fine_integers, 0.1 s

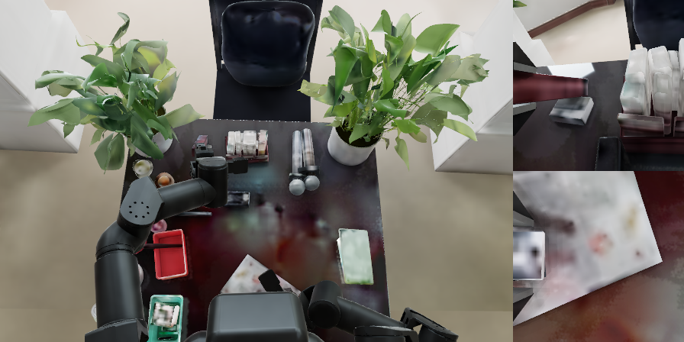R 164 -64 23, 28 18 -94, 56 -83 1, 60. L 629 189 108, 68 28 -68, -71 4 -70, 29. Camera 68 -10 1328, 37 1 -93, 0 -100 -1
16370,-6389,2309,-28765,-8818,-4955,5976,62950,18879,10781,-17261,16009,-4358,2917

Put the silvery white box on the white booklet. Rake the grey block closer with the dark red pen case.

16398,-5857,2387,-28704,-8761,-4996,6498,59769,18828,10996,-17302,16064,-4292,0
